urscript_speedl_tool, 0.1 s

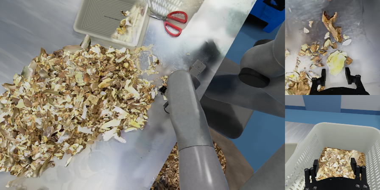R 220 456 697, -92 29 25, 26 -1 96, 71. L 108 746 55, -1 100 0, 76 1 -65, 44. Camera 768, 1 100 8, 100 -1 0

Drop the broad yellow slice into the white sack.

speedl(in_tool([0.000, 0.000, 0.000, 0.00, 0.00, 0.00]), a=5) # right
rq_move(0) # right
speedl(in_tool([-0.002, 0.004, 0.012, 0.00, 0.00, 0.00]), a=5) # left
rq_move(99) # left
